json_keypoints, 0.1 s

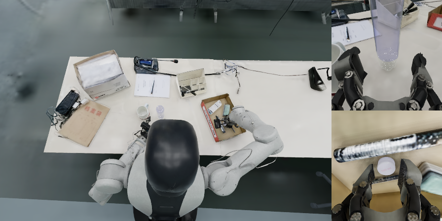R 368 -461 19, -1 3 -100, 99 14 0, 43. L 356 79 110, 86 -51 -5, -51 -86 0, 84. Camera 50 2 1277, 31 0 -95, 2 -100 0
{"right": {"points": [369.1, -465.6, 138.9, 337.0, -465.9, 19.1, 399.2, -457.0, 18.9]}, "left": {"points": [253.6, 140.6, 115.8, 329.8, 34.4, 109.7, 383.2, 123.7, 109.6]}}

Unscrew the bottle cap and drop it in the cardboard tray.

{"right": {"points": [368.5, -466.9, 149.9, 335.6, -467.7, 30.1, 399.3, -458.7, 29.8]}, "left": {"points": [253.7, 140.7, 115.7, 329.6, 34.2, 109.8, 383.4, 124.0, 109.7]}}
